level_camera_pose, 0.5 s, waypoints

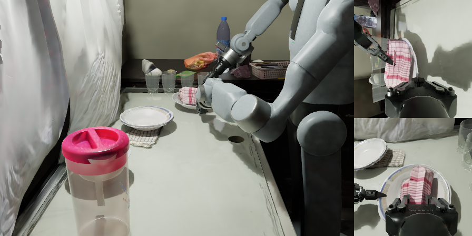R 101 492 1525, -66 73 -18, -8 17 98, 36. L 88 525 1415, -14 50 86, 8 87 -49, 3. Camera 553, 0 38 93, 100 0 0
R525623631434573482492517598036 L522631604486550586508587451003

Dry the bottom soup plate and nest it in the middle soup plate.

R511625635424562483490515598031 L521631603485550585508587451000
